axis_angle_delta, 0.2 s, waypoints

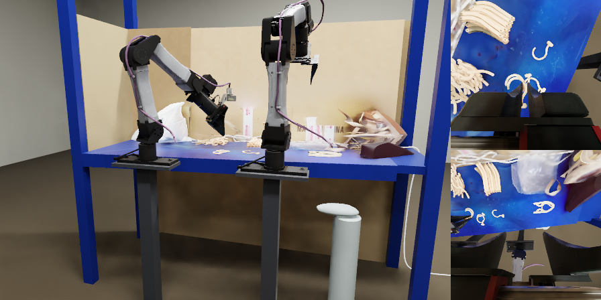R 279 -277 293, 45 -1 -89, -2 -100 0, 87. L 266 25 83, 32 -65 -69, -87 -48 5, 10. Camera -1009 -361 268, 94 28 -19, 28 -96 0

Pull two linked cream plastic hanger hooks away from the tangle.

right position: 0.0 0.0 0.0
left position: 1.5 0.4 2.4; rotation: -0.47 -0.88 -0.03 2.9; gripper: 0.0
